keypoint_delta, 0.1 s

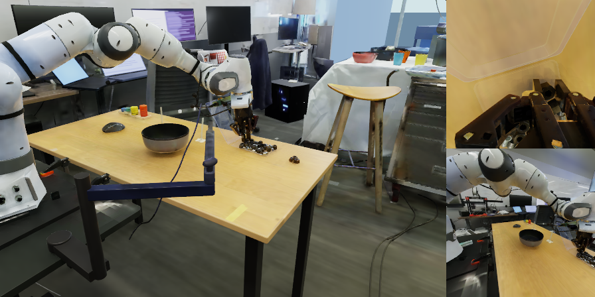R 97 484 1259, 13 98 12, 80 -18 58, 19. Camera 501, 0 39 92, 100 0 0

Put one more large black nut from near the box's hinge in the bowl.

R494461494516497510485504488
